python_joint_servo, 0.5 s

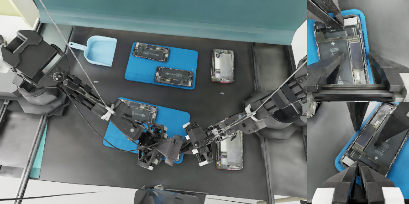R joints 28 13 53 1 -25 1, -181 -107 20, -33 67 -66, 90 44 -1, 0. L joints -23 31 4 11 30 -15, -195 -39 21, -9 -44 -89, -96 26 -4, 40. Camera -320 -8 778, 39 2 -92, 10 -99 2
right.servo_j([0.492, 0.225, 0.928, 0.019, -0.432, 0.024])
right.gripper.move(0.000)
left.servo_j([-0.399, 0.534, 0.065, 0.191, 0.522, -0.266])
left.gripper.move(0.040)

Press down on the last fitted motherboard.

right.servo_j([0.494, 0.228, 0.932, 0.010, -0.416, 0.027])
left.servo_j([-0.408, 0.543, 0.062, 0.185, 0.531, -0.252])
left.gripper.move(0.018)
